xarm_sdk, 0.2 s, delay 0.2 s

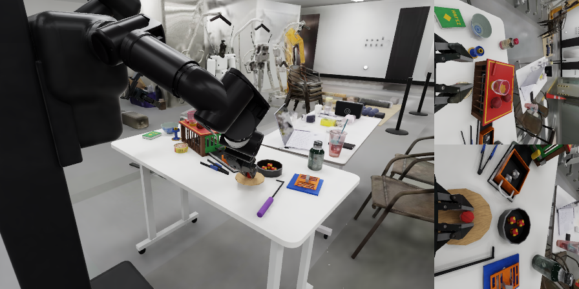R 429 -298 57, 62 15 -77, 25 -97 1, 23. L 396 286 251, 81 -16 -57, -19 -98 0, 41. Camera -326 -869 542, 66 66 -36, 70 -71 0
right.set_servo_cartesian([429.2, -298.2, 56.7, 179.4, -40.0, 14.9])
right.set_gripper_position(187)
left.set_servo_cartesian([396.3, 286.1, 251.1, -179.9, -55.2, -11.1])
left.set_gripper_position(330)

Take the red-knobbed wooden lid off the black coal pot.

right.set_servo_cartesian([425.1, -296.4, 40.2, 179.8, -39.8, 14.7])
right.set_gripper_position(0)
left.set_servo_cartesian([396.6, 286.1, 251.3, -180.0, -55.1, -11.0])
left.set_gripper_position(334)
